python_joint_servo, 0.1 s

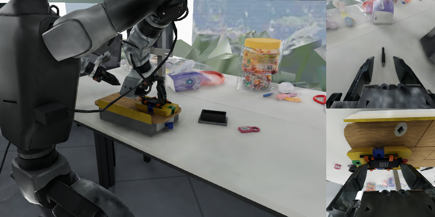R joints -122 -66 127 -39 -29 2 46, 254 -115 85, 39 2 -92, -7 100 -1, 70. L joints -53 72 -72 15 -77 -3 -15, 374 188 51, 71 -47 -53, -55 -83 0, 43. Camera -289 -607 359, 71 59 -38, 64 -77 0
right.servo_j([-2.121, -1.149, 2.225, -0.684, -0.503, 0.041, 0.808])
right.gripper.move(0.070)
left.servo_j([-0.917, 1.255, -1.249, 0.256, -1.337, -0.056, -0.253])
left.gripper.move(0.043)

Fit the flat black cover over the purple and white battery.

right.servo_j([-2.125, -1.171, 2.239, -0.674, -0.511, 0.015, 0.800])
right.gripper.move(0.029)
left.gripper.move(0.044)
